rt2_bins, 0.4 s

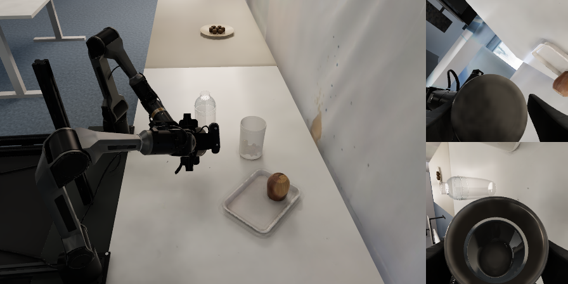R 291 1 211, 11 77 -63, 1 -63 -77, 82. L 249 31 181, 45 -88 -17, 63 45 -63, 80. Camera 299 -783 851, 6 77 -63, 100 -7 1

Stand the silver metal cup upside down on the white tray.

0 128 128 126 127 129 128 152 127 125 134 125 124 125 182
